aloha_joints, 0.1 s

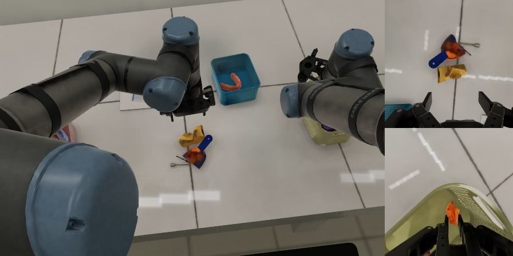R joints -80 -115 -110 -35 84 -53, 618 -360 25, 19 -8 -98, 86 -47 20, 21. L joints -103 -109 -103 -57 90 155, 527 47 89, 0 0 -100, -21 98 0, 88. Camera 8 -11 855, 53 5 -85, 3 -100 -4
[-1.790, -1.909, -1.805, -1.003, 1.575, 2.705, 1.00, -1.402, -2.008, -1.927, -0.603, 1.459, -0.919, 0.24]

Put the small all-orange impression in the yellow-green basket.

[-1.794, -1.902, -1.820, -0.993, 1.574, 2.702, 1.00, -1.402, -2.008, -1.927, -0.603, 1.459, -0.919, 0.39]
